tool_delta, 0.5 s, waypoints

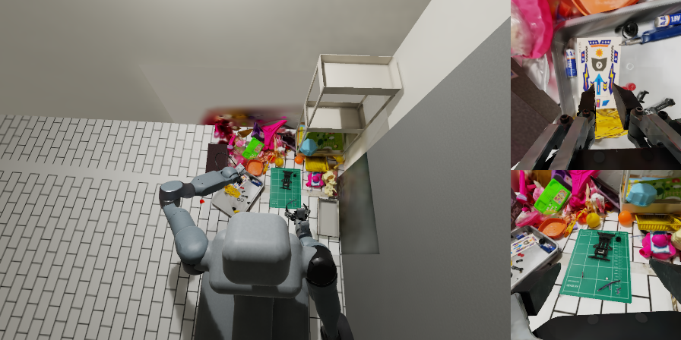R 229 1312 283, -7 55 83, 100 -1 9, 101. L -120 1476 493, 10 97 24, 73 9 -68, 21. Camera 1552, 0 93 36, 100 0 0

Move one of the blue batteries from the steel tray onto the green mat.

L522448539507494504501
